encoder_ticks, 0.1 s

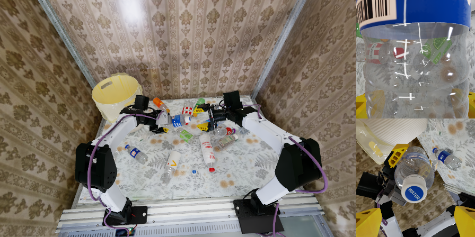R joints 15 94 75 -22 -58 82, 359 -60 260, 15 92 -35, -54 -22 -81, 71. L joints -15 101 83 -40 36 75, 395 99 190, 25 -68 -68, -93 3 -37, 62. Camera -78 39 823, 62 -1 -78, -5 -100 -3
2224,3122,2901,1794,1385,2984,71,1881,3199,2995,1595,2462,2901,62

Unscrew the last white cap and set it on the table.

2263,3148,2899,1872,1425,3046,72,1881,3199,2995,1595,2462,2901,21
